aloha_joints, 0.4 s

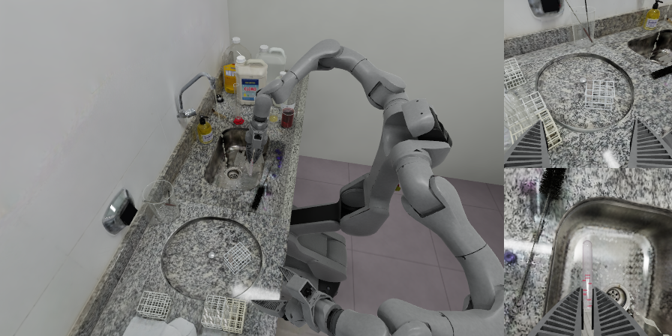R joints 24 -46 -119 -106 35 -40 51, 536 -138 196, 12 15 -98, 98 13 14, 12. L joints 149 47 -80 -122 -45 42 -59, 360 467 319, 67 -38 -64, -50 -87 0, 118. Camera 360 724 1153, 13 -64 -75, -98 -20 0
[2.603, 0.815, -1.391, -2.125, -0.782, 0.738, -1.031, 0.99, 0.415, -0.801, -2.069, -1.855, 0.616, -0.704, 0.885, 0.10]

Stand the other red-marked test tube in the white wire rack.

[2.603, 0.815, -1.391, -2.125, -0.782, 0.738, -1.031, 1.00, 0.540, -0.740, -2.065, -2.114, 0.523, -0.821, 0.795, 0.06]
